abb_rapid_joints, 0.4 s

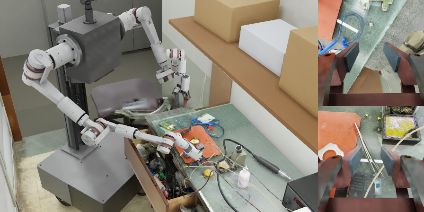R joints 147 -97 -91 -37 30 71 -58, 717 -25 17, 32 56 -76, 87 -50 0, 37. L joints -114 -87 134 -122 -26 135 37, 408 238 93, 0 1 -100, -99 10 0, 48. Camera 1298 -1298 1292, -46 68 -56, 83 56 0
T_ROB_R: MoveAbsJ [146.6,-97.4,-91.1,-37.3,30.5,70.8,-57.8], vmax, fine, tool0;
T_ROB_R: g_MoveTo 36.8;
T_ROB_L: MoveAbsJ [-114.3,-86.7,133.6,-121.8,-26.1,134.6,36.7], vmax, fine, tool0;
T_ROB_L: g_MoveTo 47.9;

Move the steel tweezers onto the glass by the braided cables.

T_ROB_R: MoveAbsJ [146.4,-97.5,-91.6,-38.1,30.3,71.2,-57.1], vmax, fine, tool0;
T_ROB_R: g_MoveTo 1.0;
T_ROB_L: MoveAbsJ [-114.3,-87.1,133.8,-121.5,-26.3,134.6,36.6], vmax, fine, tool0;
T_ROB_L: g_MoveTo 48.7;
